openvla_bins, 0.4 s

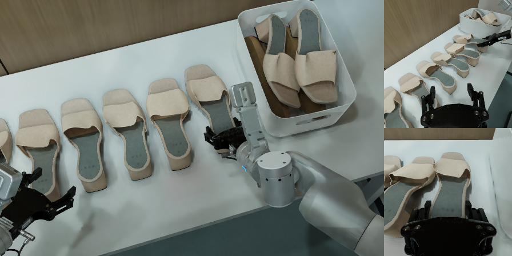R 70 0 1104, -31 -36 88, 93 -30 20, 57. L -256 104 920, 42 -49 76, 88 43 -21, 70. Camera 1055, 0 -45 -89

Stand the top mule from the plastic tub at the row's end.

128 132 136 128 128 128 59 128 128 128 128 128 128 254
